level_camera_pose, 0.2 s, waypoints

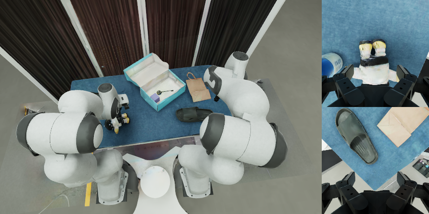R 349 893 554, 0 100 0, 55 0 84, 85. L -280 1031 481, 0 100 0, 36 0 -93, 85. Camera 1133, -1 88 47, 100 1 0
R587723389500600500555500584085 L430758370500600500536500407085

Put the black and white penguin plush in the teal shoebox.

R587723389501600500555500583085 L430768371500600500536500407085
